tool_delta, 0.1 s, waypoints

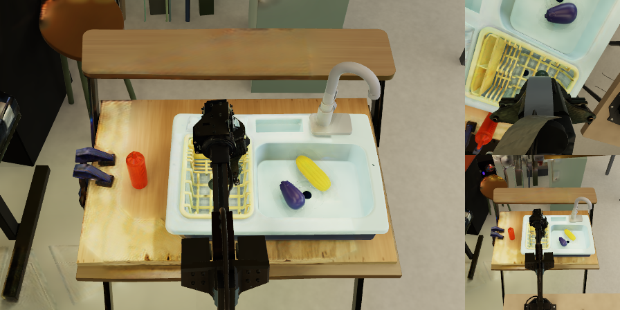R 9 839 532, 12 99 -6, 42 -10 -90, 20. Camera 939, 2 83 56, 100 -2 0

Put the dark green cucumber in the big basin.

R496502493500500499480
